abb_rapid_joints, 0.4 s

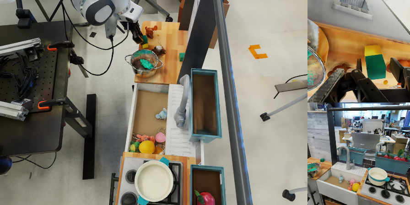R joints 29 60 -7 -102 -6 182 26, 637 260 53, 35 6 -94, -13 99 1, 47. Camera 647 -460 779, 3 45 -89, 100 -8 -1
MoveAbsJ [29.1,59.8,-7.4,-102.0,-6.1,182.3,25.9], vmax, fine, tool0;
g_MoveTo 46.6;

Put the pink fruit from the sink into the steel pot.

MoveAbsJ [30.8,46.3,-9.8,-117.1,-6.6,183.5,25.6], vmax, fine, tool0;
g_MoveTo 69.1;
